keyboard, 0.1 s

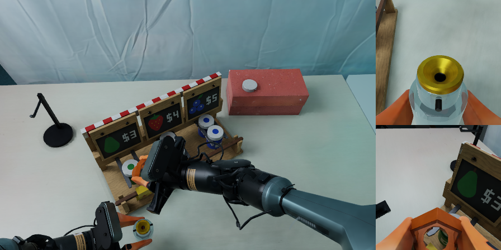R -100 542 281, -84 44 32, 31 -10 95, 43. L -103 655 184, 80 48 36, 37 9 -93, 46. Camera 746, 0 80 60, 100 0 0

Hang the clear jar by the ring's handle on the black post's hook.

R> a1 s13 q3 x43 L> a1 s2 e1 x45
